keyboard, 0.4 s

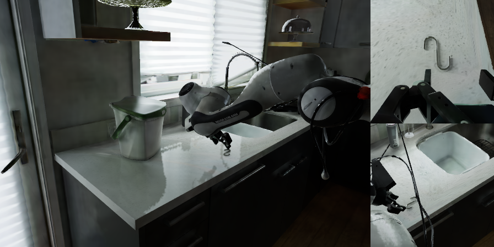R 172 407 1024, 49 77 41, 65 -1 -76, 67. Camera 470, 1 29 96, 100 -2 0

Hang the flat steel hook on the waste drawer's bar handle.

> x1
